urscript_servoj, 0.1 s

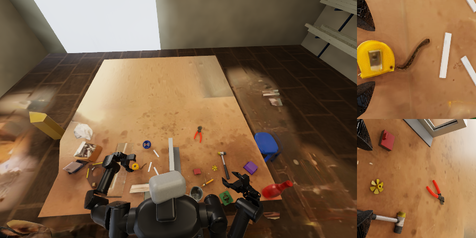R joints 31 -7 -59 -138 -2 43 78, 270 -441 186, 76 32 -56, 37 -93 -3, 92. L joints -25 49 -24 -81 -19 3 -84, 444 340 21, -2 -34 -94, -100 8 -1, 80. Camera -49 -51 1307, 63 -3 -78, -6 -100 -1
servoj([0.5354, -0.1149, -1.0380, -2.4105, -0.0333, 0.7485, 1.3651]) # right
rq_move(0) # right
servoj([-0.4289, 0.8538, -0.4222, -1.4141, -0.3316, 0.0575, -1.4592]) # left
rq_move(34) # left

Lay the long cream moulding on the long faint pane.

servoj([-0.4259, 0.8574, -0.4181, -1.4158, -0.3276, 0.0541, -1.4590]) # left
rq_move(33) # left
